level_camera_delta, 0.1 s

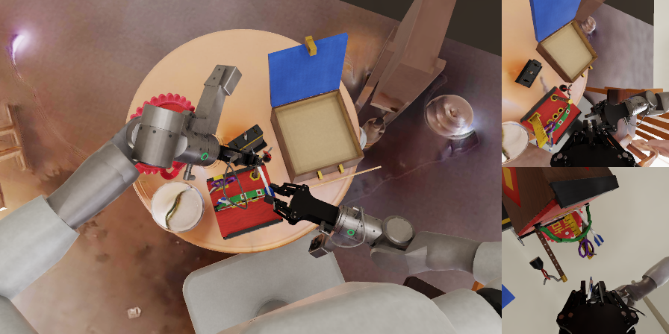R 45 916 165, -93 -1 37, -33 -45 -83, 24. L 10 846 217, 59 81 6, 77 -54 -34, 6. Camera 1176, 0 97 24, 100 0 0

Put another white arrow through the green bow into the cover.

R495501504500500500497 L500500500500500500494
